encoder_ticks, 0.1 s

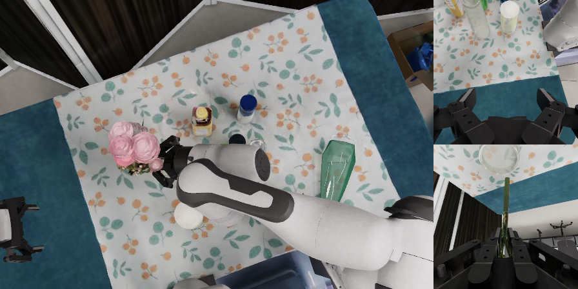R joints 27 -5 28 -133 101 171 30, 387 226 317, 35 72 -60, -90 43 -1, 10. L joints 4 -12 43 -119 -7 89 97, 307 524 347, -7 -43 -90, -99 12 2, 85. Camera 156 137 1591, 17 -6 -98, -30 -95 1
2360,1988,2370,536,3196,3994,2390,10,2092,1906,2535,691,1972,3059,3146,85

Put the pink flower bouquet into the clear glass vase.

2359,1984,2365,533,3230,4011,2371,0,2092,1906,2535,691,1972,3059,3146,85
